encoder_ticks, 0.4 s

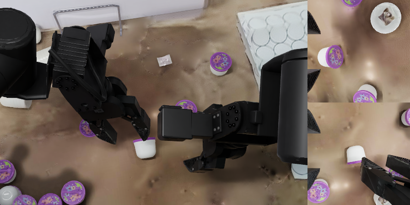R joints -49 -39 62 -131 -42 89 12, 361 -51 96, 18 28 -94, 97 -21 12, 57. L joints -73 26 -88 -62 159 67 59, 404 61 81, -24 -26 -94, -17 -94 30, 58. Camera 157 61 828, 38 -8 -92, -19 -98 0
1493,1602,2754,555,1568,3060,2186,57,1214,2339,1043,1344,3853,2807,2724,58

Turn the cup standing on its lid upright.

1526,1641,2631,752,922,3031,1565,58,1213,2295,1015,1422,3928,2809,2753,58
